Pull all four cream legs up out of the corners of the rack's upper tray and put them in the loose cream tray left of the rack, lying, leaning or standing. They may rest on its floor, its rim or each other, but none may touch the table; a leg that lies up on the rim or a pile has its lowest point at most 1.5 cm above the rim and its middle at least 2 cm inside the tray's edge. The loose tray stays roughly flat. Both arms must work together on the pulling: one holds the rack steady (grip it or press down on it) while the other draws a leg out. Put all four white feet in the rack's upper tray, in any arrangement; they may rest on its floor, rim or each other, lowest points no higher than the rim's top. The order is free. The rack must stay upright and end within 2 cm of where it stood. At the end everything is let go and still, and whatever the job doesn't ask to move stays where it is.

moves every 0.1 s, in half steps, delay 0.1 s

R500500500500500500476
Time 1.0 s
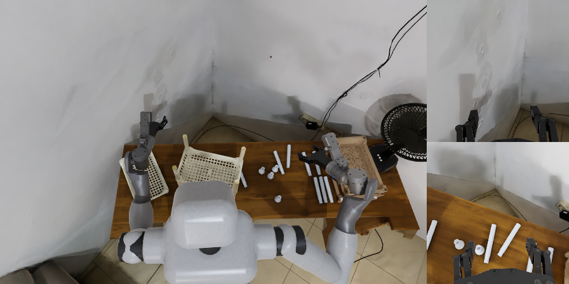C562 R600746373465559573589497545072e608748258 L434749416508528596600500492073e429773287

R500498500500500500476
R500498500500500500485
Re507488491
Re507488491
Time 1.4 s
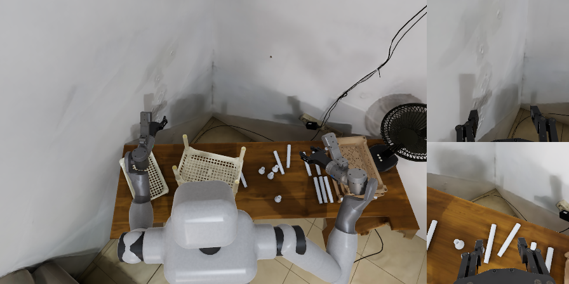C562 R600745373465558573589498545049e608747258 L434749416508528596600500492073e429773287

hold
hold
R482504498502494500500e498502498
R430518490502476504500e491506491
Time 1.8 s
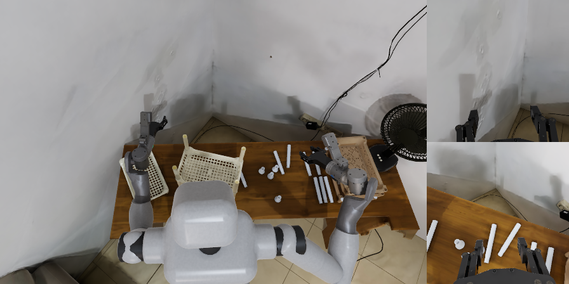C562 R599745373465559573589497545049e609746257 L434749416508528596600500492073e429773287

R364534473505454511500e484510484
R317538448510438519500e477514476
R296530425513430525500e475514473
R302510408516432530500e475514473
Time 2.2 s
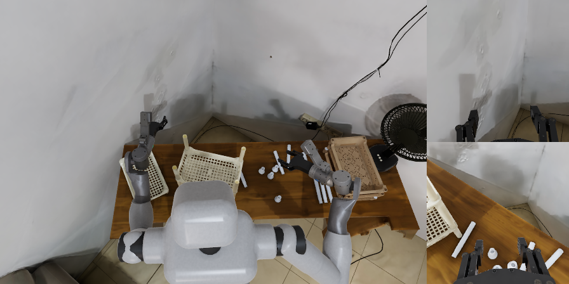C562 R570750366436549559568500573049e606748254 L434749416508528596600500492073e429773287

R326492401516440532500e475512475
R369484412515454526500e477510478
R421486443510472519500e486506485
R469494475503490508500e493502495
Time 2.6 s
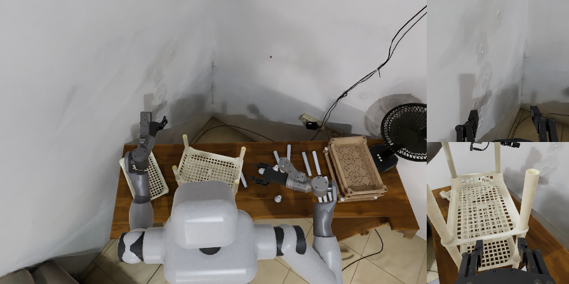C562 R539748349410528534535499594049e601750249 L434749416508528596600500492073e429773287

R493500493
hold
hold
hold
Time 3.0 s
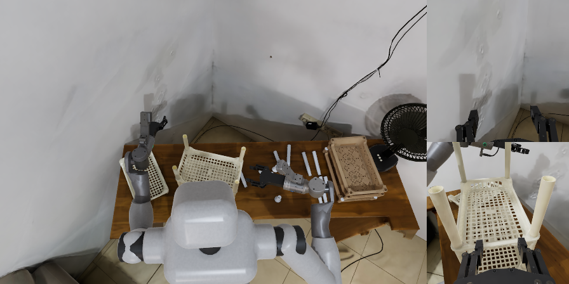C562 R537748347409526532533499594049e601751249 L434749416508528596600500492073e429773287

R494502503498498500500e501504506
R483504506496496500500e500510518
R463508512494494501500e498518534
R444512517494490499500e498526553
R428516520493488495500e496530569
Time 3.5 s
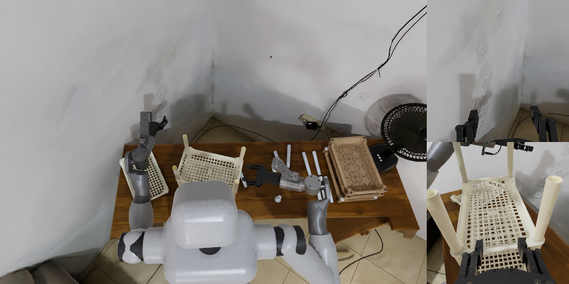C562 R532750348408528528530503595049e600753254 L434749416508528596600500492073e429773287

R418516519491484491500e495528583
R411516516492482487500e497524595
R409516514496482482500e495516599
R413520512498484478500e494508603
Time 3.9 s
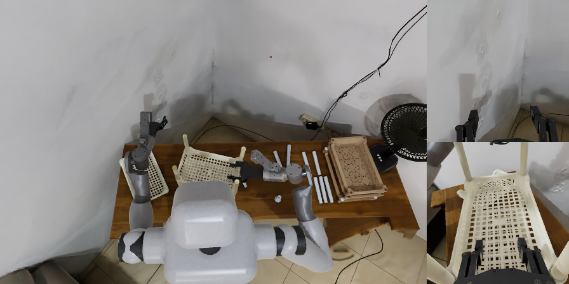C562 R516754352409537517521508598049e599758270 L434749416508528596600500492073e429773287

R421522509499486474500e493500601
R432524508501488472500e495492599
R447522508505490471500e496484591
R461524511505492471500e497480581
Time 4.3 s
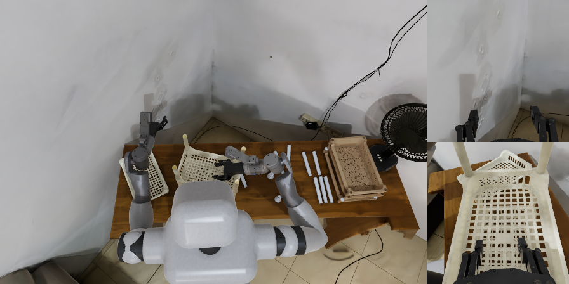C562 R501760354416554509514506599049e598758289 L434749416508528596600500492073e429773287

R473520509505494475500e496480567
R483514510506496481500e497482547
R491508505505498489500e499488528
R496504502e501494510
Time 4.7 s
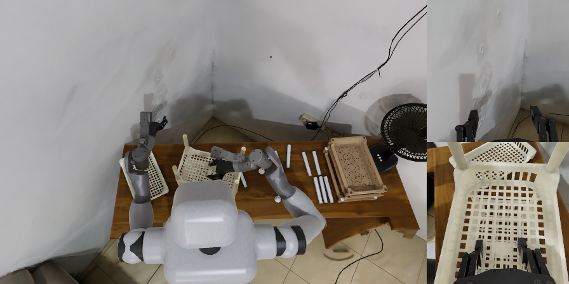C562 R496764355425566508511501599049e597755301 L434749416508528596600500492073e429773287

hold
hold
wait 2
L506500499502504500500e492498497
L522498498504516500500e471496491
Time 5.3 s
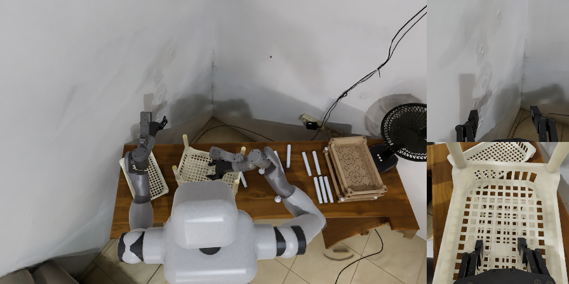C562 R496764355426567508511500599049e597755302 L434749416508527596600500492073e428773286

L543500491506534499500e443490480
L558500477508548497500e420480471
L563500457510556497500e403470463
L563500432510562497500e393456458
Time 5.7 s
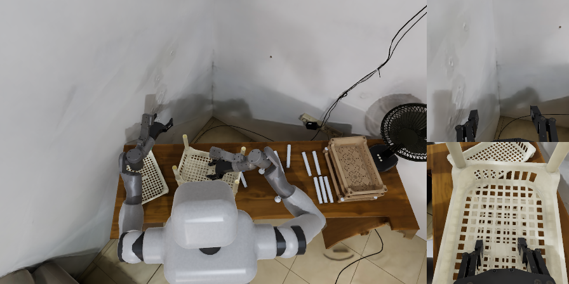C562 R496764355426567508511500599049e597754302 L446747413536520591593499464073e416769283

L556498411506564497500e390442456
L543494397506564497500e395430460
L529488388506560497500e405424465
L514488392504552498500e420422469
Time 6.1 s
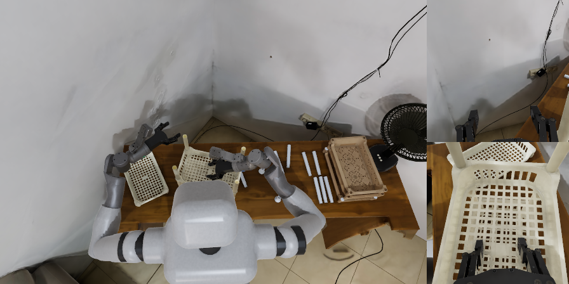C562 R496764355426567508511500599049e597754302 L458743393575511565566499424073e396758275

L505484405502544498500e437428477
L498490428502532500500e454442485
L497494456500520502500e475464491
L498502484498508502500e490486497
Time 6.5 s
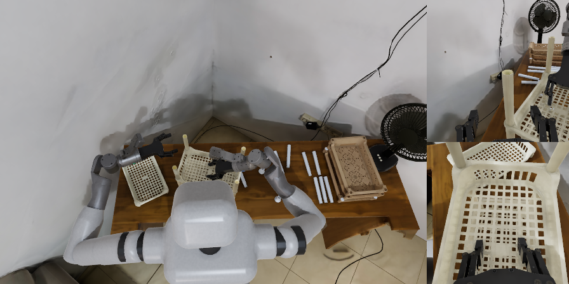C562 R496764355426567508511500599049e597754302 L460739376591508541541500409073e384745271

L498502498
hold
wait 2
L517500508e501502510
L555498524500500498500e502502536
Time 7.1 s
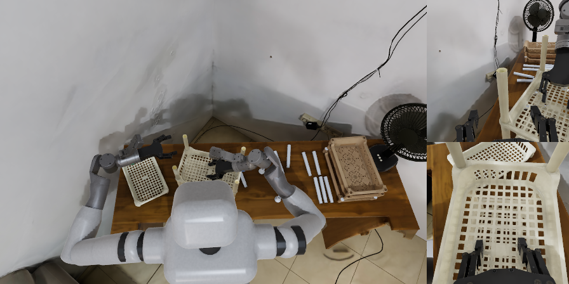C562 R496764355426567508511500599049e597754302 L460739375592509539539500408073e383744272

L586494532e504500556
L579492521e504498550
L541494507e503498526
L512496501
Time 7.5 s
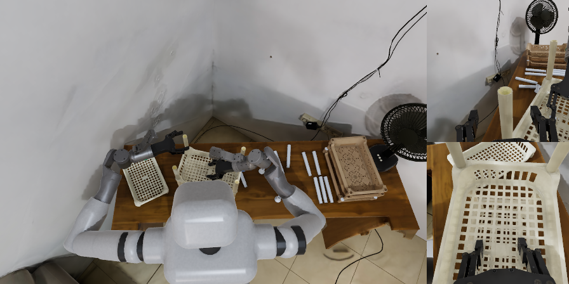C562 R496764355426567508511500599049e597754302 L472739380592509539540500408073e383744279

hold
hold
hold
R500512500 L502498500500500500460
R500524500 L502498500500500500460
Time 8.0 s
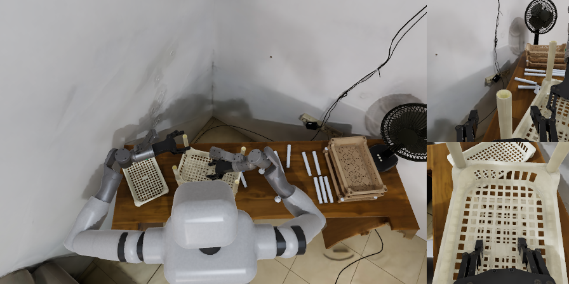C562 R496764355426567509511500599049e598754302 L473739380592509539539500408067e383744280

R504528498 L502498498500500500460
R506526497e521486492 L502498498500500500460
R508528497e525482493 L500498498500500500470
R512532497497500494500 L500500500500500500484
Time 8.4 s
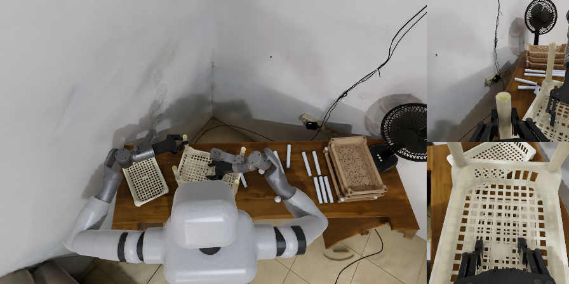C562 R495766355424565509511499599049e599754300 L473738380592509539539500408017e383744280

R512532497495502494500 L500492500500500500484
R512532497495502494500 L500484500500500500484
R510530497495502493500 L500474498
R512532497495504493500e512488501 L500468498
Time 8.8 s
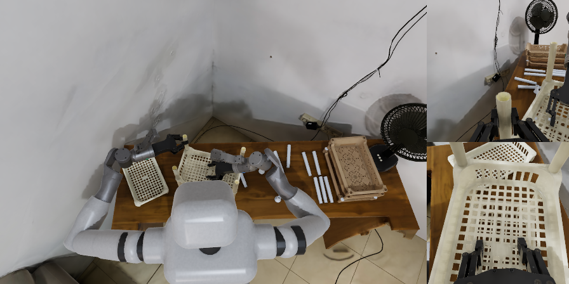C562 R495766355424564509510497600049e601753300 L473738380591510539540498408017e383743280

R512532499493504493500e514488500 L500466500
R512532501495502493500 L500462500506500497490
R512532501495502493500 L500458500506500497490
R512534501495504493500 L500454502508500497490
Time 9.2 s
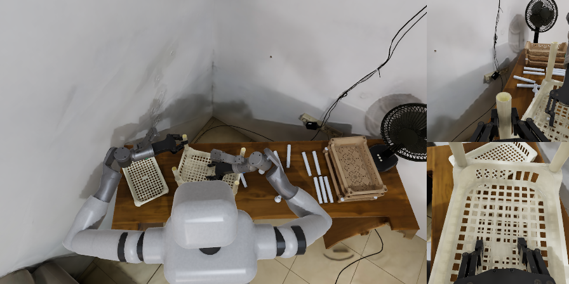C562 R495766355424564509510498600048e602751300 L473736380591511539540498408017e383742280

R512532499495504493500 L500472500
R508522499495502493500 L500482500
R506514501495502493500 L500474500
R504502502495502494500 L500472500
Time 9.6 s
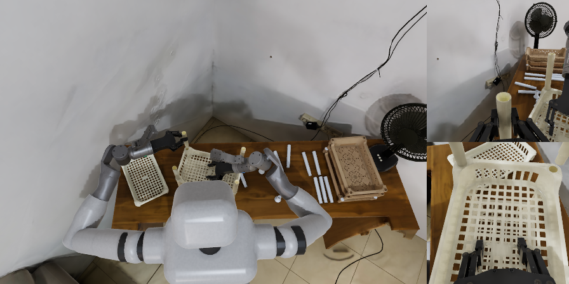C562 R495766355424565509510498599048e602751301 L473730380592509539539500408017e382742282

R502492504496502496500 L498474500
R500488504e506484517 L498480500
R498490502e507486511 L498488500
L500496500
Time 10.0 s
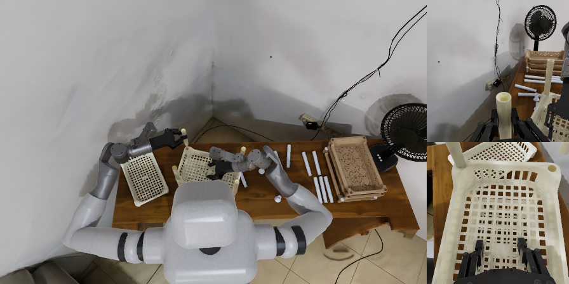C562 R495764355426567508511500599048e602750303 L473726380592509539539500408017e382741283

hold
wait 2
L490510499498500504490e495494493
L465538494497496512490e485480472
L436574487497490525490e470460445
